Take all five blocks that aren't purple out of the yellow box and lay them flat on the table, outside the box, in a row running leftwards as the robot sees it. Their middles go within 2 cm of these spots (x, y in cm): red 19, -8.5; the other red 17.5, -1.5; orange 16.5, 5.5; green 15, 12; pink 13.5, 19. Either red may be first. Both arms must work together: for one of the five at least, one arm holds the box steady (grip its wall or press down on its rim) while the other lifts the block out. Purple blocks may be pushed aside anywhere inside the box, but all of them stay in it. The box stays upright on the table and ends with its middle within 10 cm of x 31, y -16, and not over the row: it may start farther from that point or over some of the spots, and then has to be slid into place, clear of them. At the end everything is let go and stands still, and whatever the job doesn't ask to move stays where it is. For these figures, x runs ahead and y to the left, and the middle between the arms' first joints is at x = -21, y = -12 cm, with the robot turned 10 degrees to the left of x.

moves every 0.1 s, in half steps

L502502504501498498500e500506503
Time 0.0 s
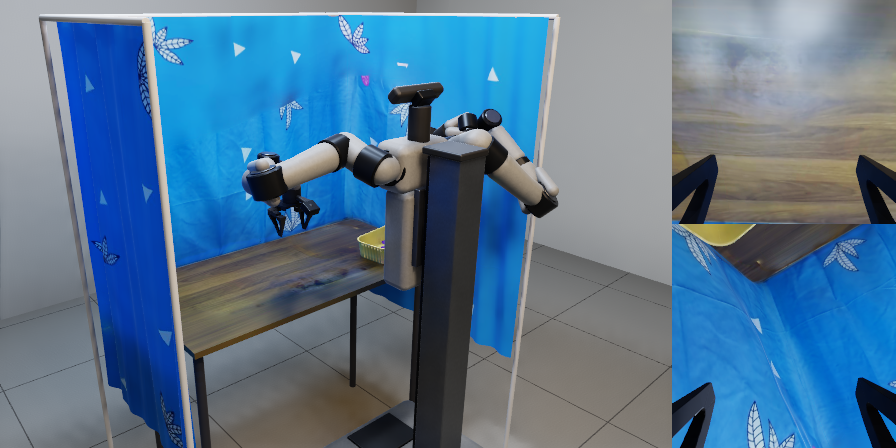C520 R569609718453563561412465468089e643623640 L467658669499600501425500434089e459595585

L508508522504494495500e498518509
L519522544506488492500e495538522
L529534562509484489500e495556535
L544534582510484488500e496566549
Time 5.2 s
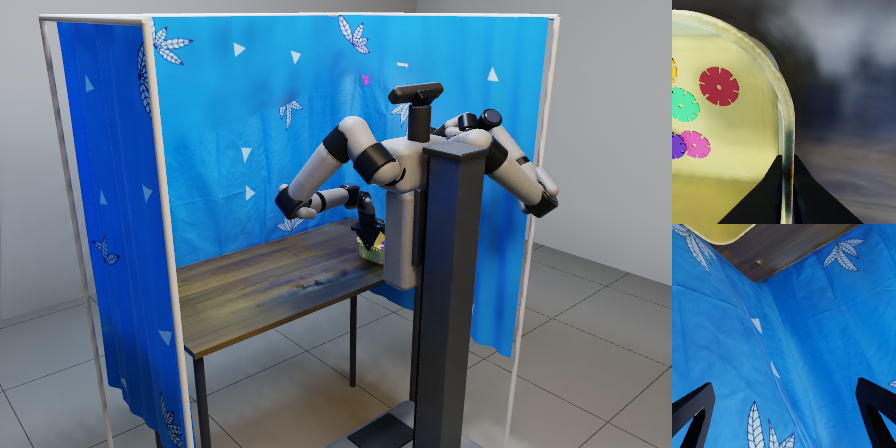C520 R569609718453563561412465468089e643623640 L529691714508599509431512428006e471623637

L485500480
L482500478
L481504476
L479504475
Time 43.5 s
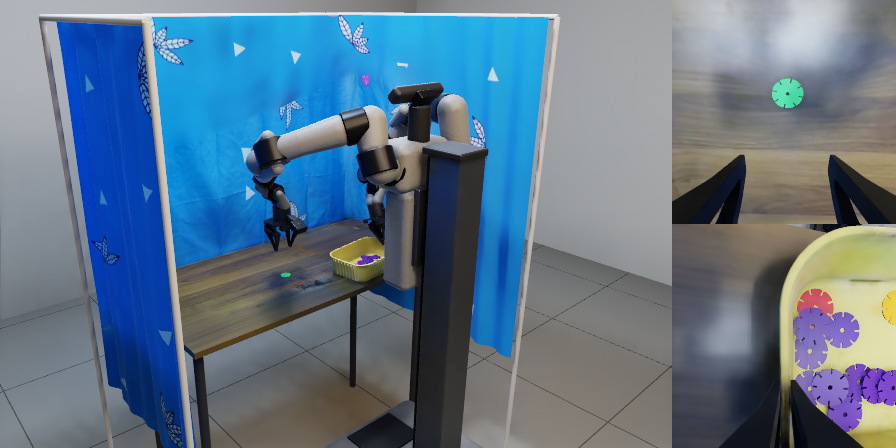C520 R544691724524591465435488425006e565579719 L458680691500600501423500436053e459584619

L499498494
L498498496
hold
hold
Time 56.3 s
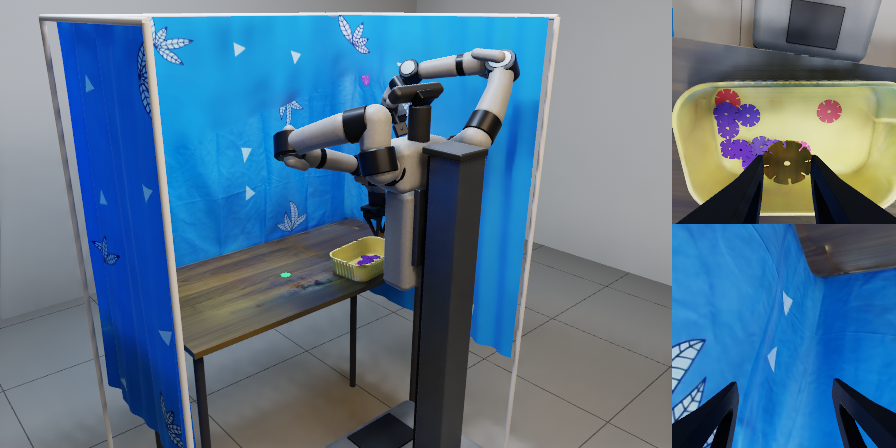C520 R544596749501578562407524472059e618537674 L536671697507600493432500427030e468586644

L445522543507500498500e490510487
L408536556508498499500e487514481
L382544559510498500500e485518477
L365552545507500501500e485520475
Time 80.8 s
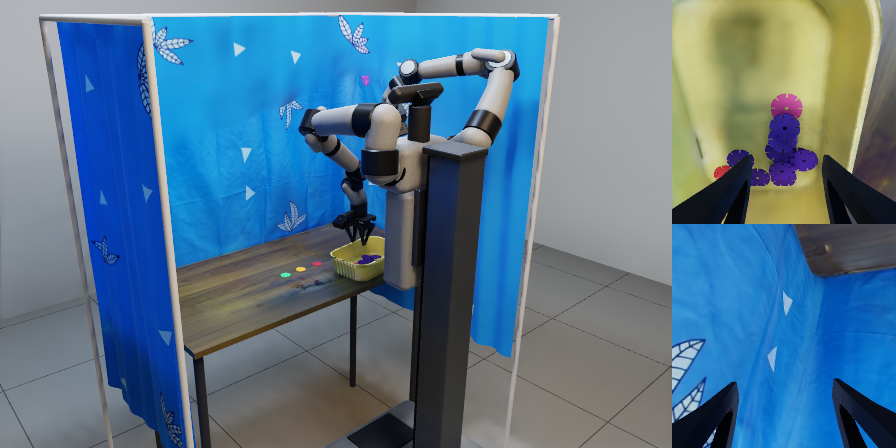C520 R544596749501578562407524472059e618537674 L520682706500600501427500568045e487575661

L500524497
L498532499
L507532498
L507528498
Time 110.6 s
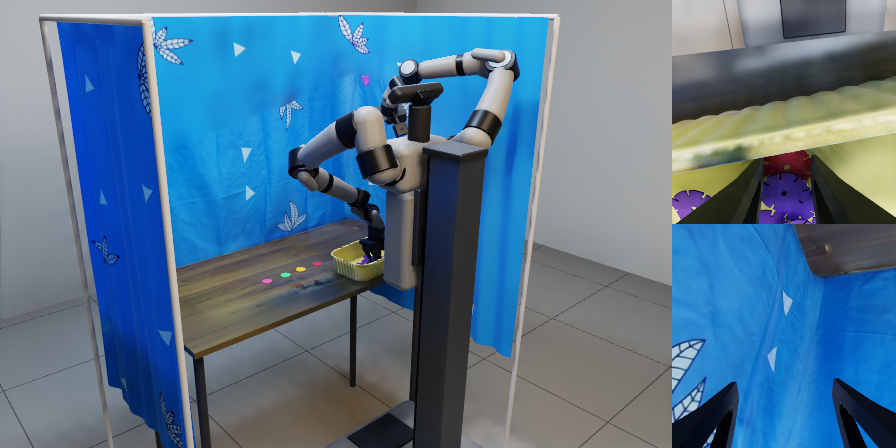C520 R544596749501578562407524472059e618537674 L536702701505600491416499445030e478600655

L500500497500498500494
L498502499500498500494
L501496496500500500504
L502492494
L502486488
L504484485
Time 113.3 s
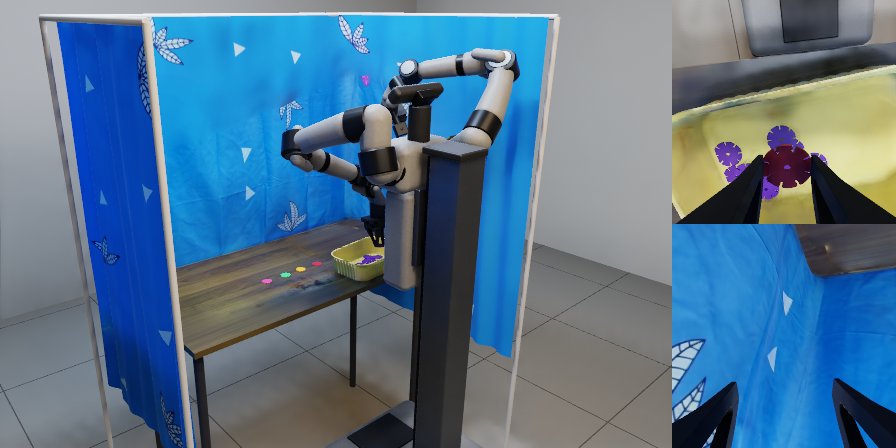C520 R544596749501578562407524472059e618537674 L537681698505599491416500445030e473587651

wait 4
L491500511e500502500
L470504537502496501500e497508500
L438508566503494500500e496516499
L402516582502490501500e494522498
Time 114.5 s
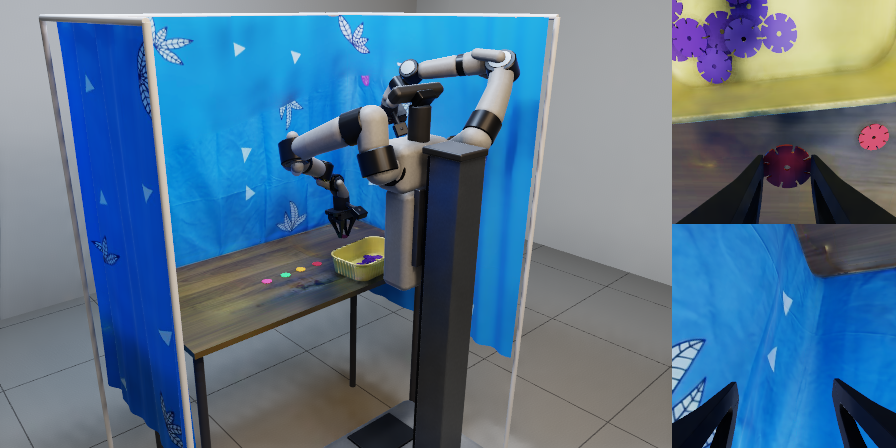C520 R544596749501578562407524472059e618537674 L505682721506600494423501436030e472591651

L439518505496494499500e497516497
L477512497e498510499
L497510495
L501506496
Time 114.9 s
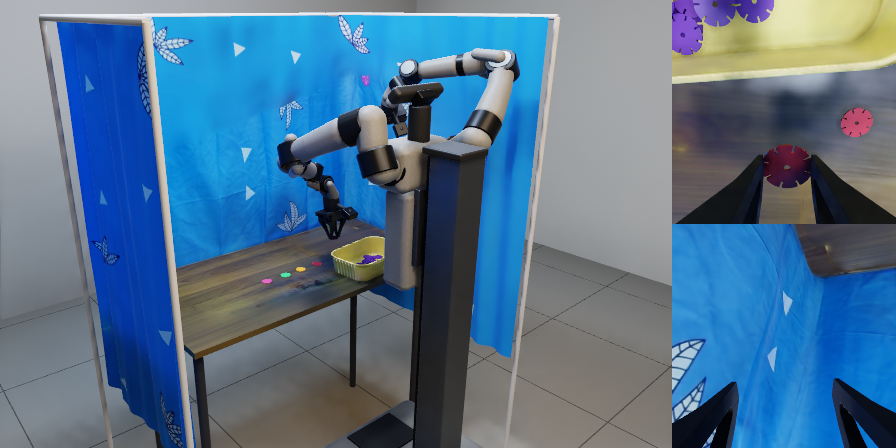C520 R544596749501578562407524472059e618537674 L500683722506600493425500434030e471593650

L500506497
L500506497
L500506497
L500506497
hold
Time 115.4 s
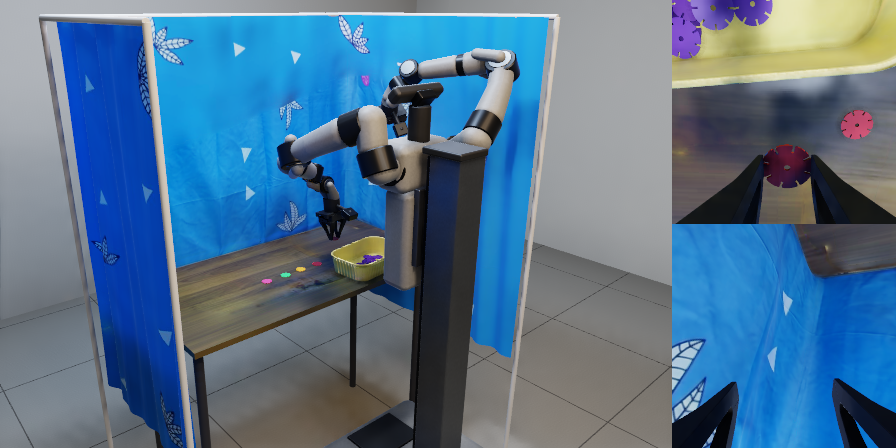C520 R544596749501578562407524472059e618537674 L500684721507600493425500434030e471593650

hold
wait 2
L500512500
L500524500
L503532500
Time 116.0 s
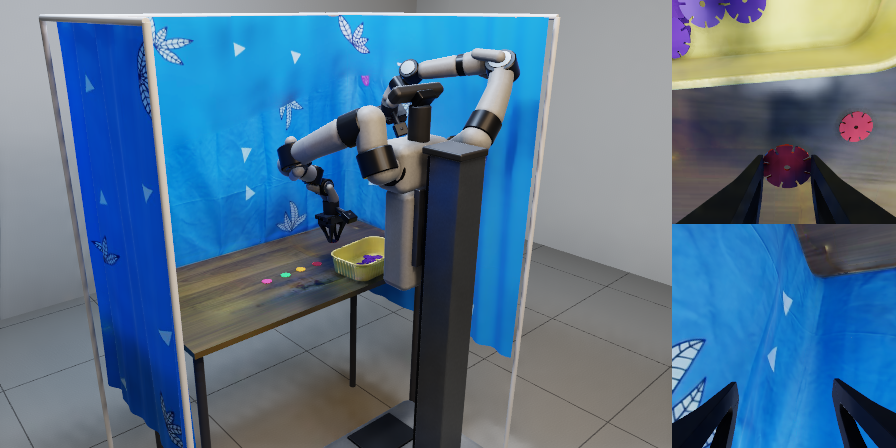C520 R544596749501578562407524472059e618537674 L499687721505600492425499434030e472595651

L504532501
L506530502
L506518502
L506518502
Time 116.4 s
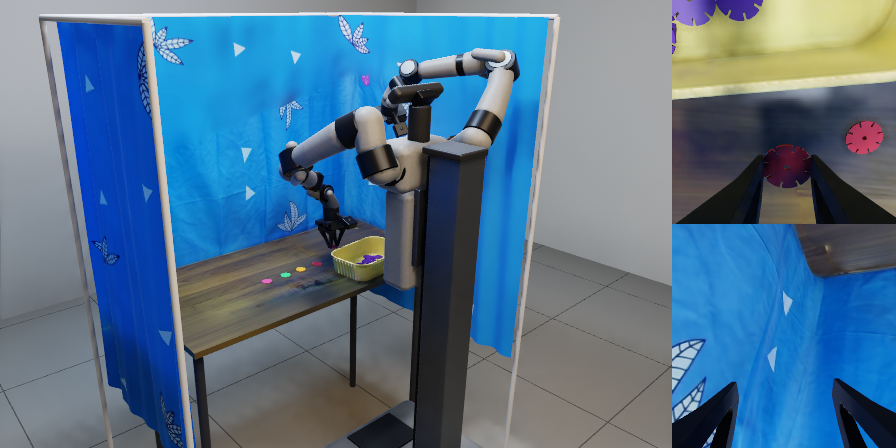C520 R544596749501578562407524472059e618537674 L499691721505600492425499434030e473598652

L505524504
L504532501
L506532502
L506522502
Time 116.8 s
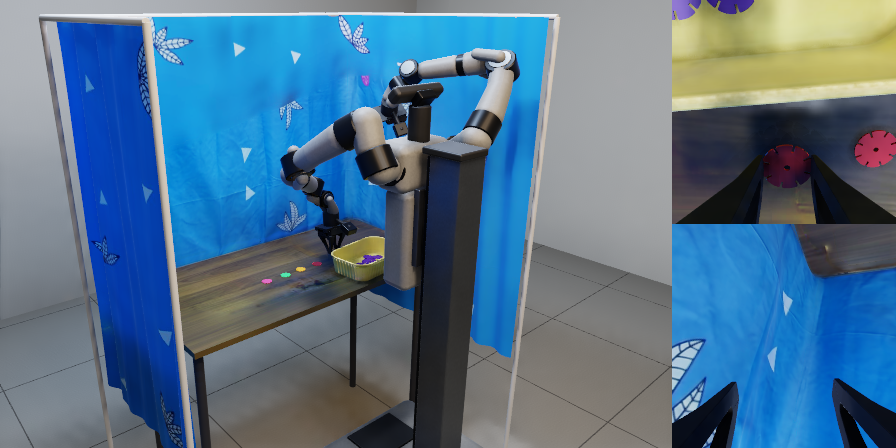C520 R544596749501578562407524472059e618537674 L499697721505600492425499434030e474601653

L506522502
L505526504
L504524501
L507516501
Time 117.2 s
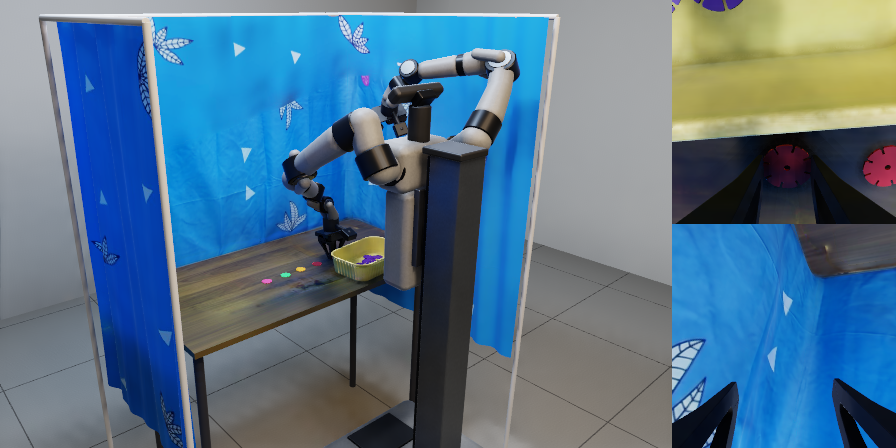C520 R544596749501578562407524472059e618537674 L499701721505600492425499434030e475604653

L506510505
L505506504501500498516
L503502503501500498516
L503498503501500498511
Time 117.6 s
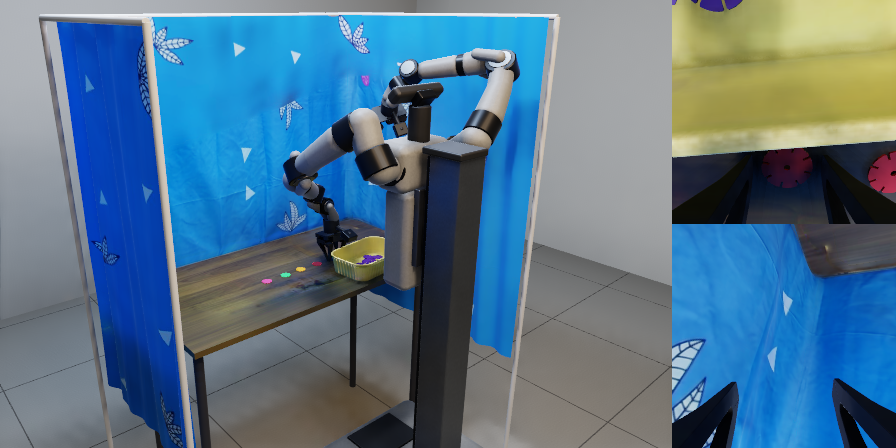C520 R544596749501578562407524472059e618537674 L499703721505600492425498434044e475605654

L503496503
L505484504
L502474504
L501470506
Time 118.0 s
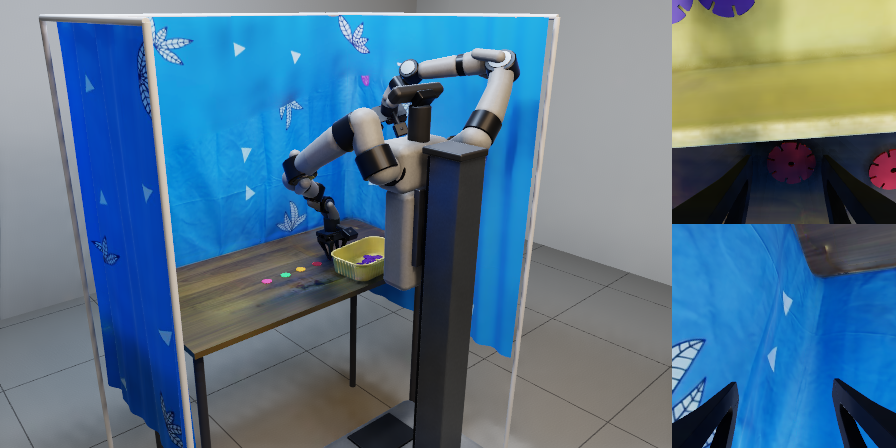C520 R544596749501578562407524472059e618537674 L500700721507599492424500434044e475604653

L497468503
L497468500
L496466502
L495466503
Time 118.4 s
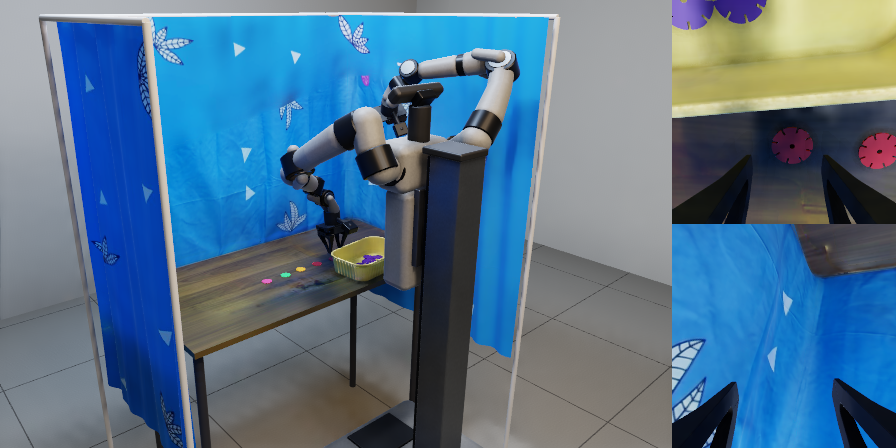C520 R544596749501578562407524472059e618537674 L500695721507599492424500435044e473600652

L496466502
L496466502
L497466503
L495466503
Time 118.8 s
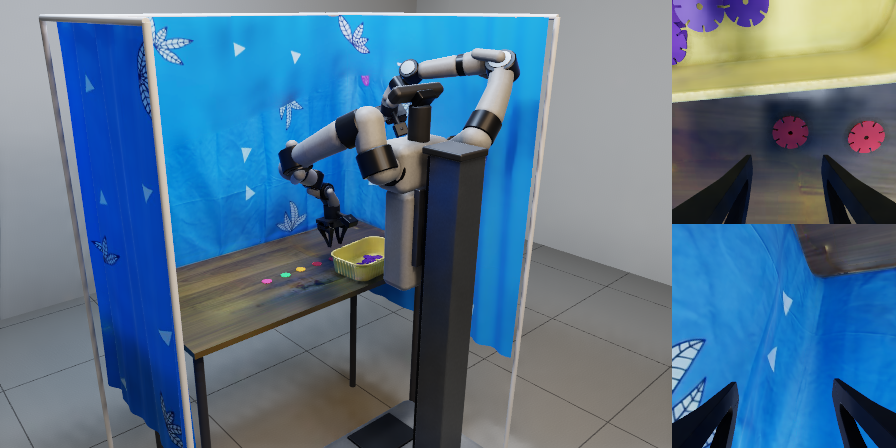C520 R544596749501578562407524472059e618537674 L500689721507599492424500435044e472597651

L497464503
L496464502
L497464503
L497466503
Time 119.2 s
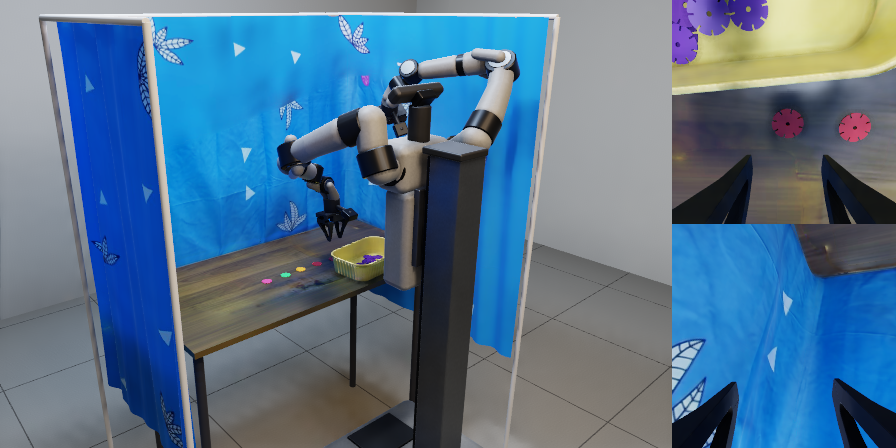C520 R544596749501578562407524472059e618537674 L500683720507599491424499435044e471593650

L497470503
L497480503
L497490503
L499494504
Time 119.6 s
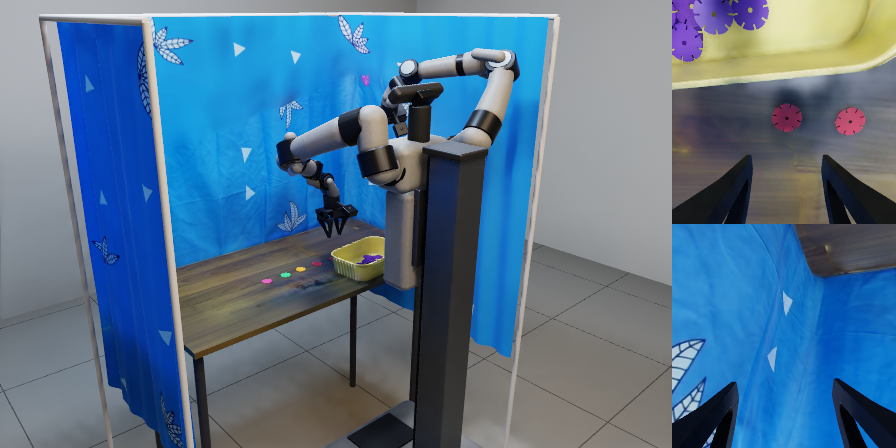C520 R544596749501578562407524472059e618537674 L500681720506599492424499435044e471591650

L500494503
L500494503
hold
hold
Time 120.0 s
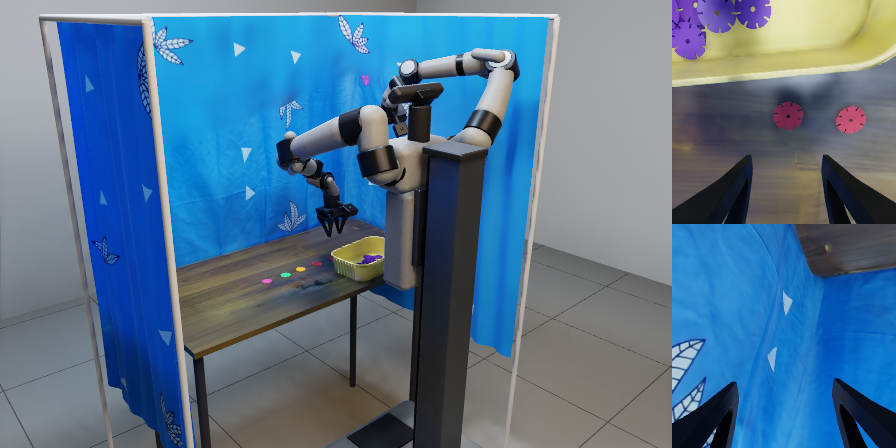C520 R544596749501578562407524472059e618537674 L500680721506599492424500435044e471591649

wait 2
L497502495e498498496
L492506481503500503500e490494484
L489514460505498504500e481490466
L485520439506498505500e474484450
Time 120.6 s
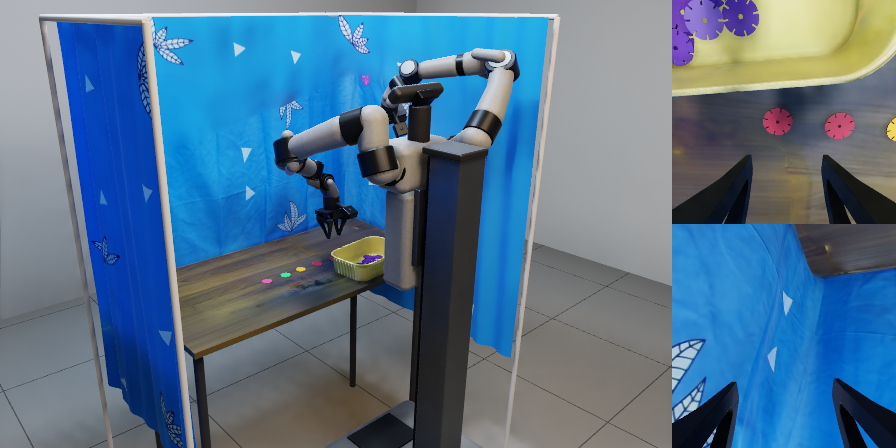C520 R544596749501578562407524472059e618537674 L499681716504600494425499434044e468589645

L485520423508498506500e471480438
L491514416510496503500e471474428
L504508410511496499500e475470423
L511502411511494496500e481470422
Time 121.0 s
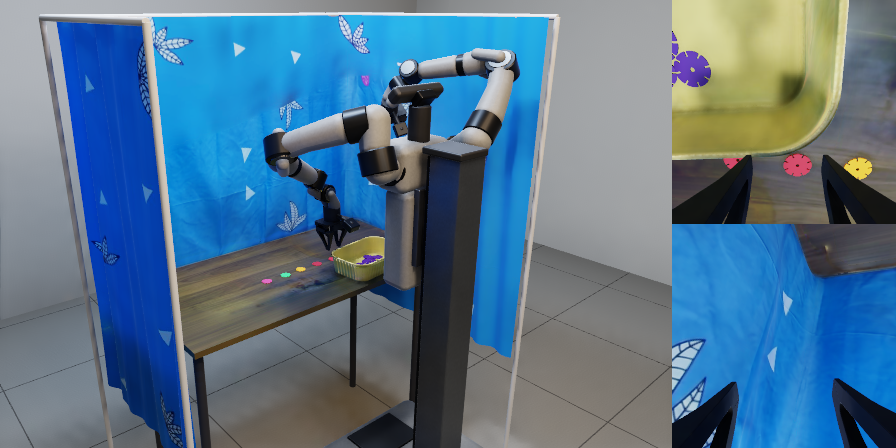C520 R544596749501578562407524472059e618537674 L499684698503600500427502432044e463584631

L520492421514492493500e487470425
L526486436514492493500e492474434
L522486451511494493500e496480448
L514490473507498495500e500488469
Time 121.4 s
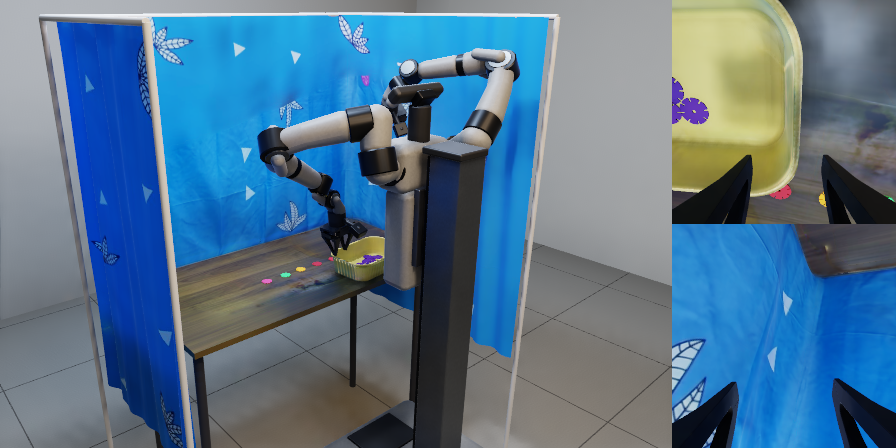C520 R544596749501578562407524472059e618537674 L504682685507600507430510429044e461580620

L504496493e500496487
hold
hold
hold
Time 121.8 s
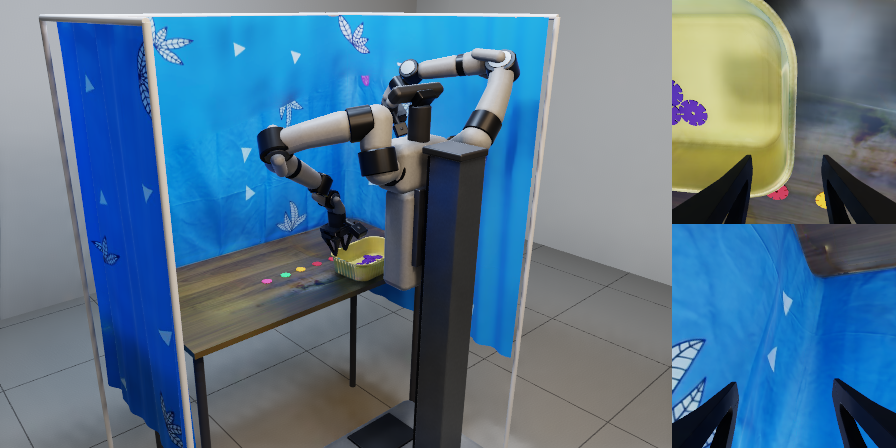C520 R544596749501578562407524472059e618537674 L504681685507599507430510429044e461579618

hold
hold
hold
hold
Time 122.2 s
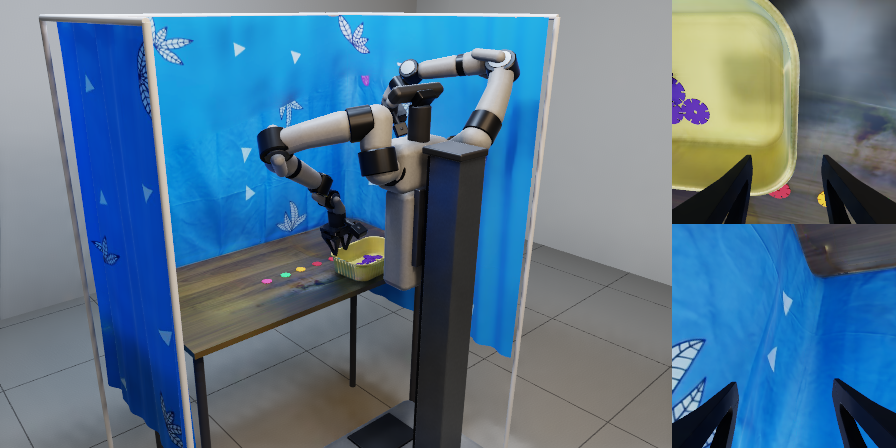C520 R544596749501578562407524472059e618537674 L504681685508599508430511429044e461579618

L501514498
L500524497
L501528496
L501532496
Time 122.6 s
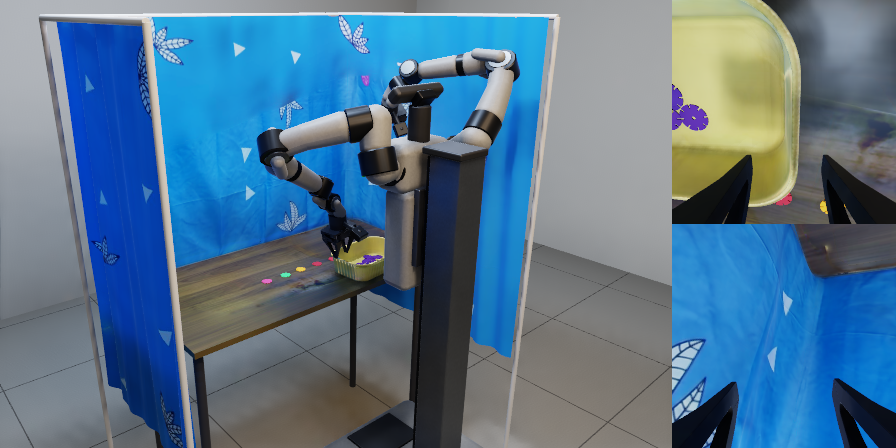C520 R544596749501578562407524472059e618537674 L505684685508599509430512430044e461581619

L498532499
L499536494
L499526494
L500518497
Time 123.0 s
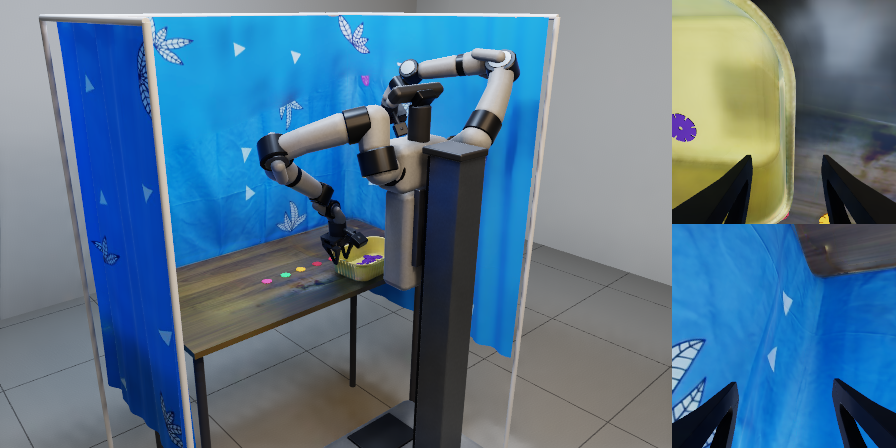C520 R544596749501578562407524472059e618537674 L505689685508599509430512430044e461584620

L500514500
L498512499500498500495
L498508499500498500495
L498506499500500500490
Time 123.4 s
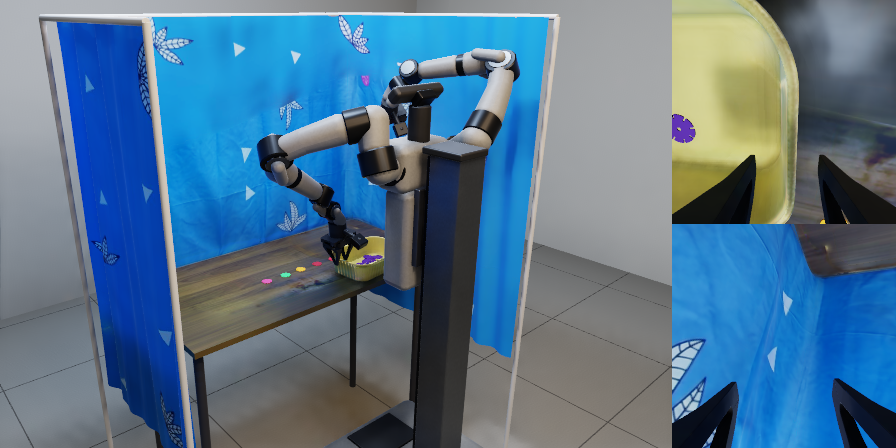C520 R544596749501578562407524472059e618537674 L505690685508599509430512429038e461585621

L498506499499500502490
L498506496497500500490
L498506496497500500490
L498504496497500500490
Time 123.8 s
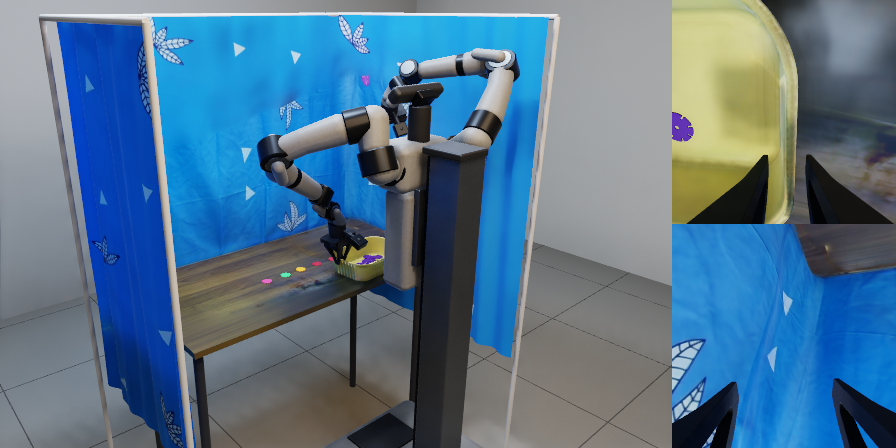C520 R544596749501578562407524472059e618537674 L504690685508599509430512429021e461585621

L500502497500500500490
L501502498500500500490
L500502497498500499492
L500500500500500500494
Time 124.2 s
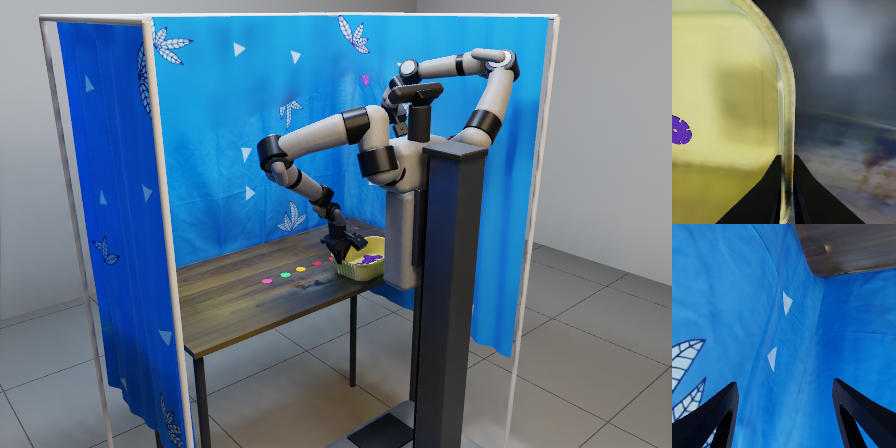C520 R544596749501578562407524472059e618537674 L504691685508599509430512429007e461585621

L499500502500500500495
L500500500500500500495
L500500500500500500495
L499500502500500500495
L505498507500496500505
L512498510500494500500
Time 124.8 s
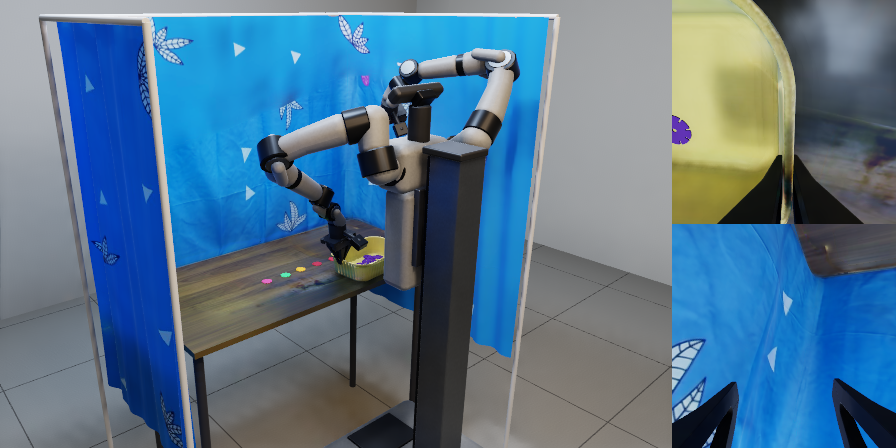C520 R544596749501578562407524472059e618537674 L505691685508599509431512428006e461586621

L523500513500490500500
L524500517500488500500
L527500517498488499500
L529502516498488499500
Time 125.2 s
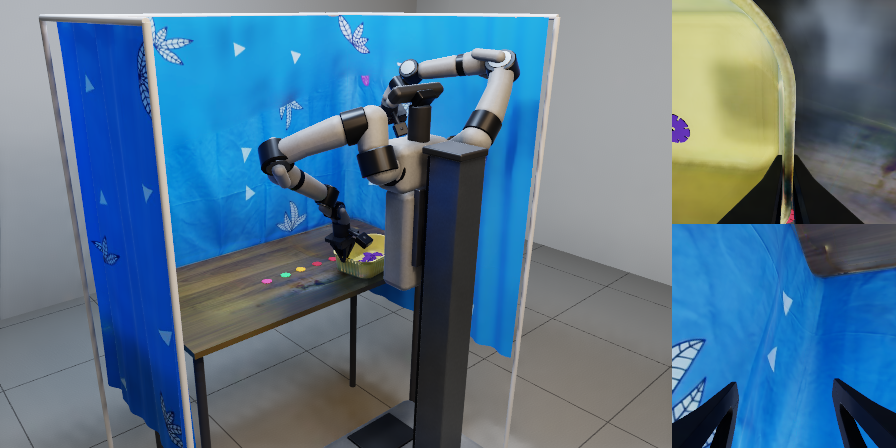C520 R544596749501578562407524472059e618537674 L508691689506599511438512423006e461588624

L524502512497490500500
L524500512498490499500
L524500515498488499500
L525500513498488499500
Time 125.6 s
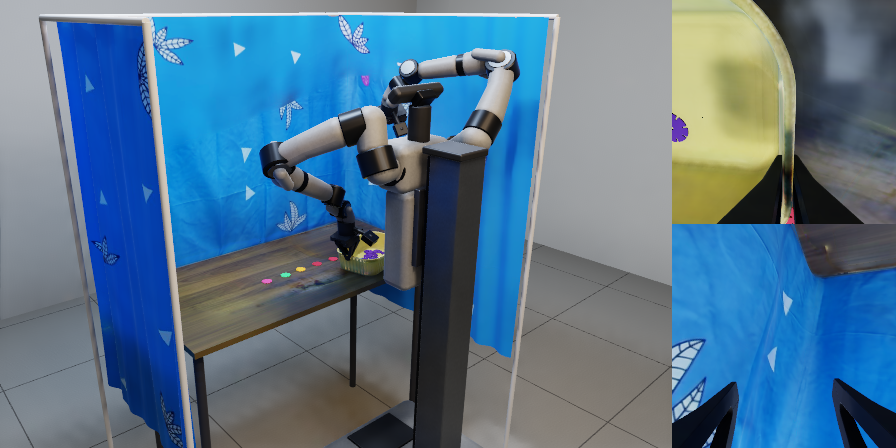C520 R544596749501578562407524472059e618537674 L511691693506599511444512418006e462592627

L526502516498488499500
L524500517497486500500
L527500517496486499500
L519500508497492497500
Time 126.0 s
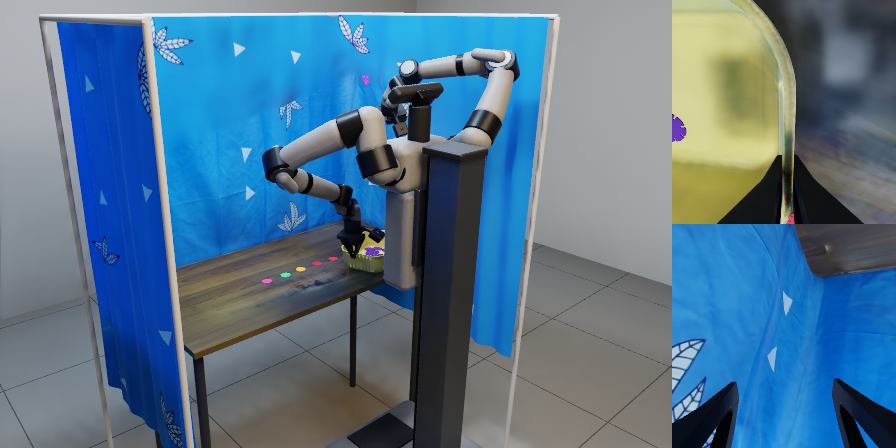C520 R544596749501578562407524472059e618537674 L516690697505599511451512414006e463595631

L515500510498492499500
L516500515498486499500
L521500522498484499500
L513502513497490500500
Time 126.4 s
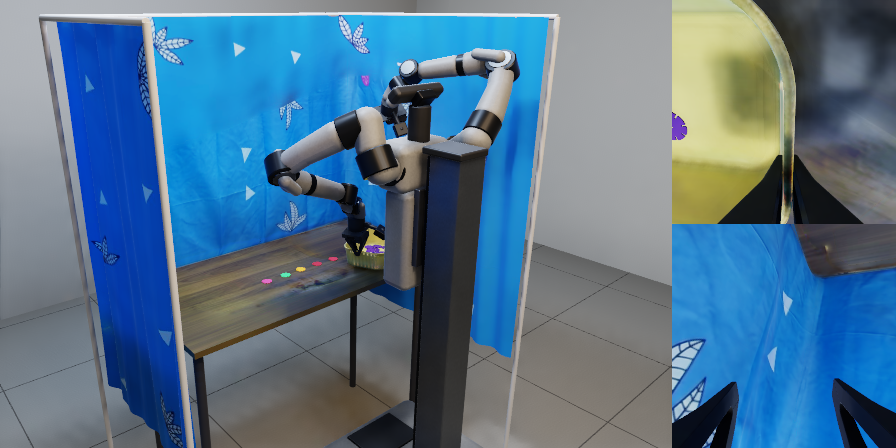C520 R544596749501578562407524472059e618537674 L519690701505599512458513410006e464599634

L510502513497490500500
L510502516497486500500
L512502523497482500500
L507504514497488500500
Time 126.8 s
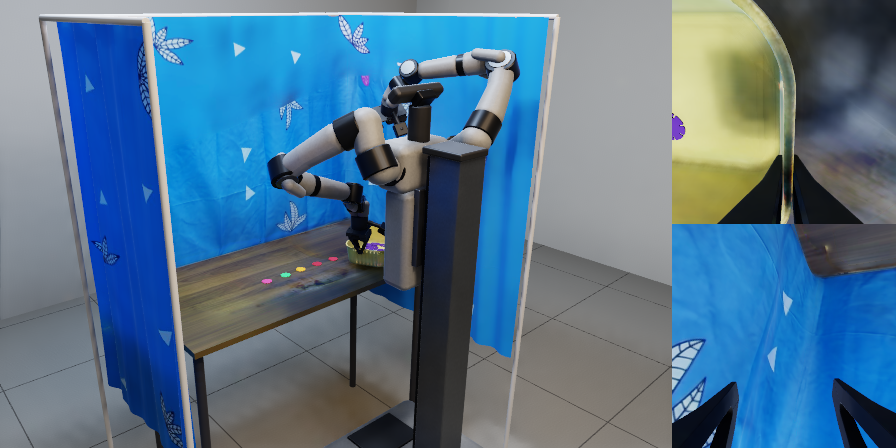C520 R544596749501578562407524472059e618537674 L521690705504599513466513407006e466602638

L506502515497488500500
L508502519497484500500
L508502525497482500500
L507502514497490500500
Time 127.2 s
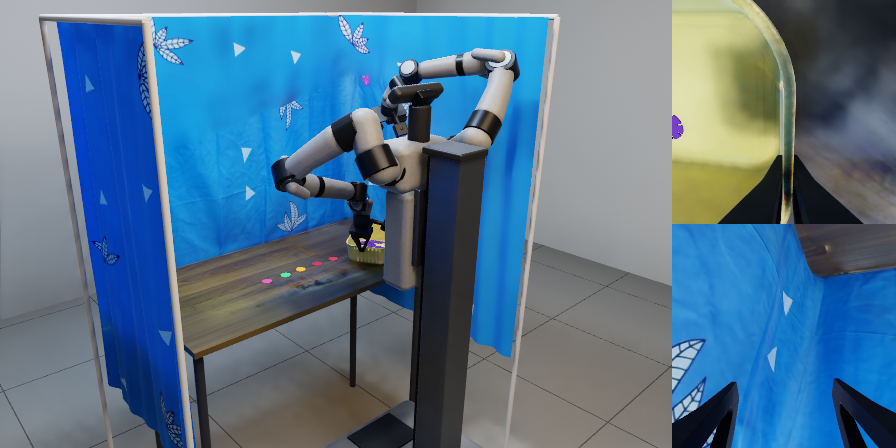C520 R544596749501578562407524472059e618537674 L523690709503599513475513404006e468605641

L504502514497488500500
L502504520497484500500
L503502525498482499500
L501502511497488500500
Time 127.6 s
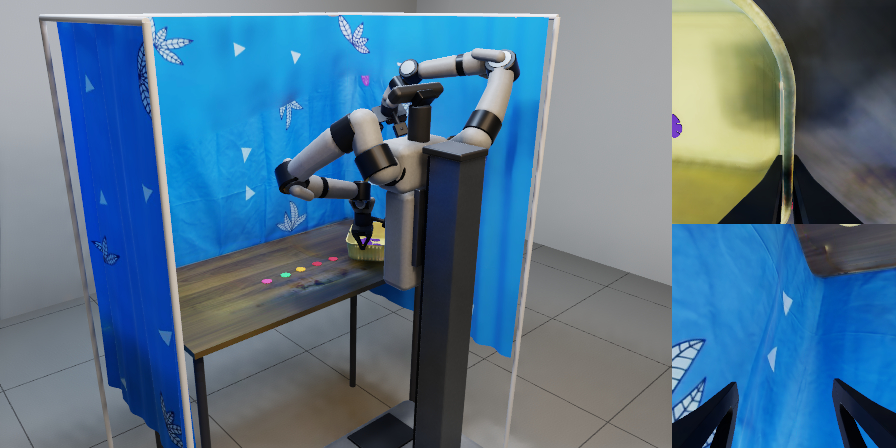C520 R544596749501578562407524472059e618537674 L524690714501599514484514402006e470608644

L501502511497488500500
L499504520496484499500
L497504526496482499500
L497502523497482500500
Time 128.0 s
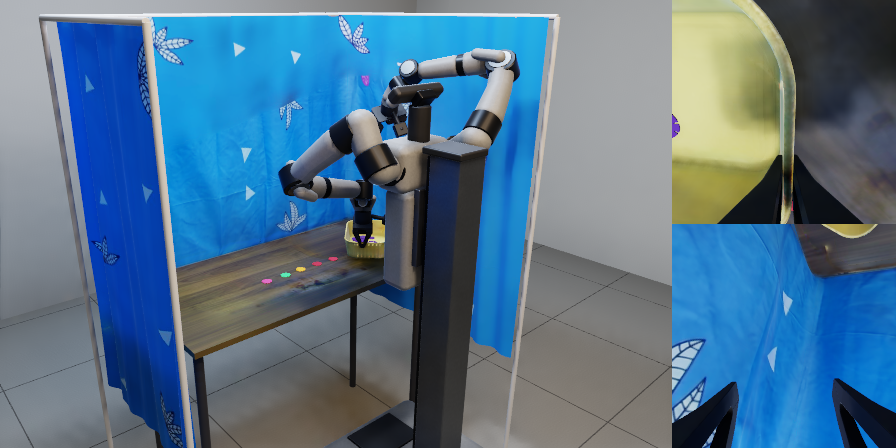C520 R544596749501578562407524472059e618537674 L523690719500599513494513401006e473610647

L498502522497482500500
L496502520498484499500
L493504518497486497500
L493504515496486499500
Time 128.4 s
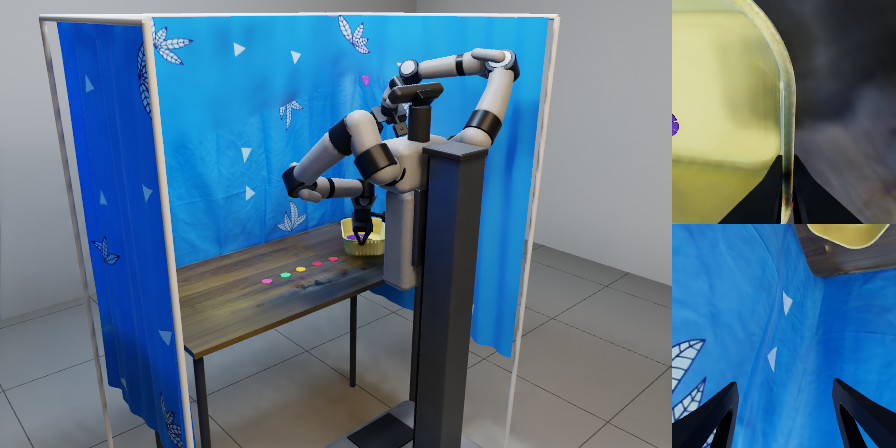C520 R544596749501578562407524472059e618537674 L522690723499599514503514401006e475612650

L491504514497486500500
L495502509497490500500
L495504509496492499500
L492502509496490499500
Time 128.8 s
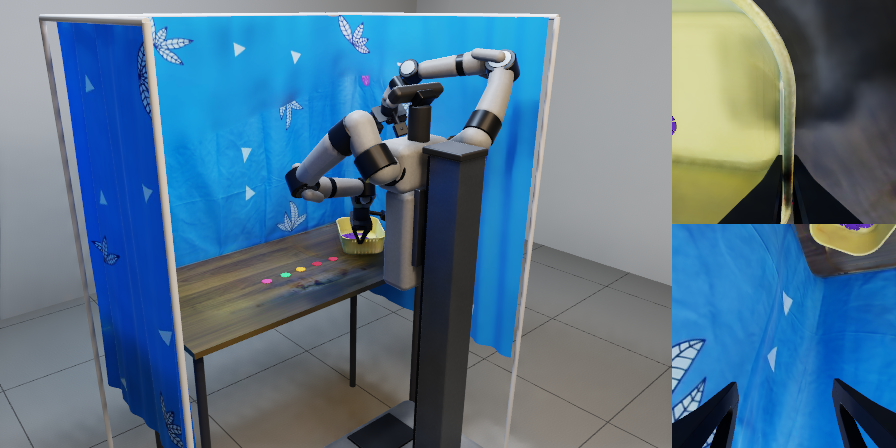C520 R544596749501578562407524472059e618537674 L521690727498599513510513401006e477613652

L491504508498490499500
L493504505498492499500
L493504505497492500500
L492504506497492500500
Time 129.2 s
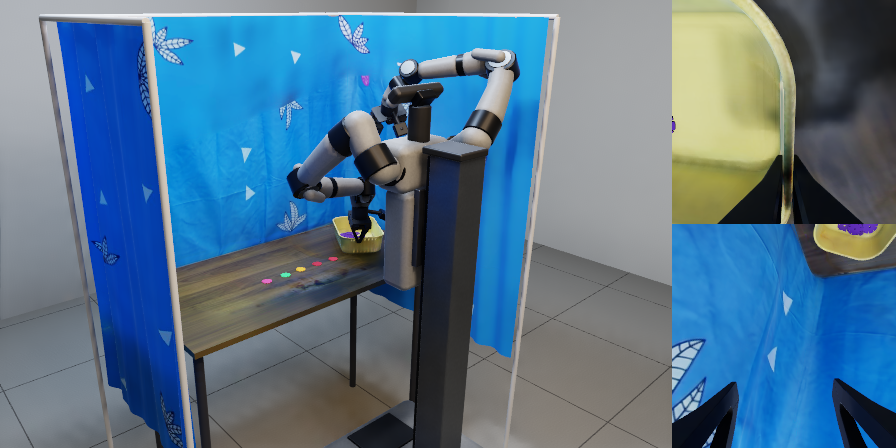C520 R544596749501578562407524472059e618537674 L520690729497599513514514402006e478613653

L493504505497492497500
L495504503497494497500
L493504502497494500500
L493504502497492500500
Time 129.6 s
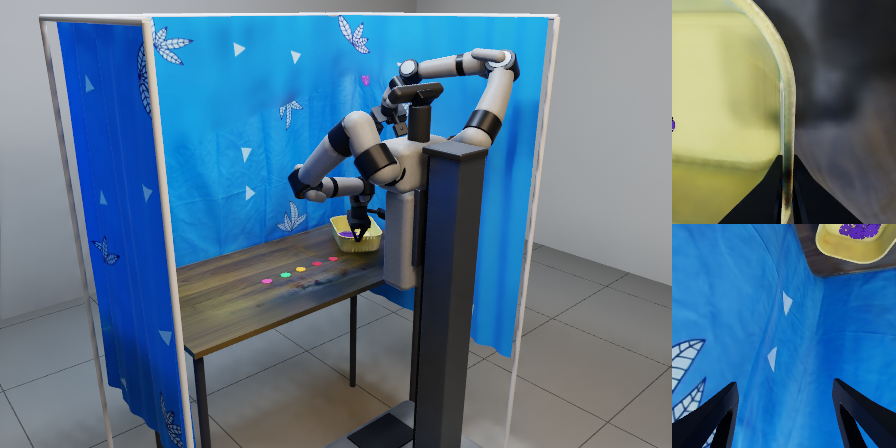C520 R544596749501578562407524472059e618537674 L520690731497599514517514402006e479614654

L494504501496494499500
L493504502496494499500
L493504502496494499500
L492504501496494499500
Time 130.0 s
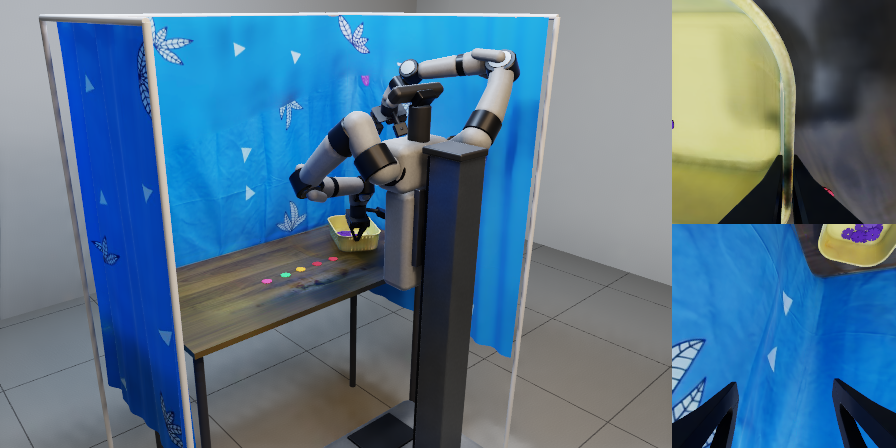C520 R544596749501578562407524472059e618537674 L519690733497599513520514403006e480614655

L494504501496494499500
L495506496496494499540
L497506495497496497540
L498504496498498499528
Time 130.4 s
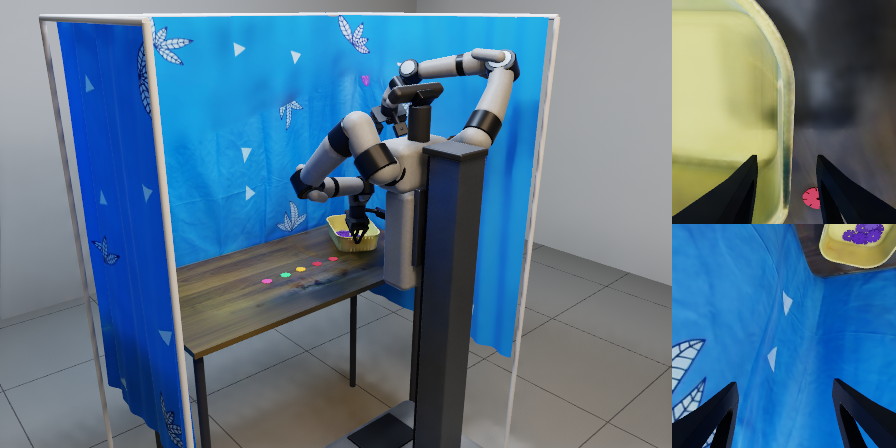C520 R544596749501578562407524472059e618537674 L518690733497599512522512403041e480614655

L501500498500500500508
hold
hold
L495478493e490482497
L484432479e469444487
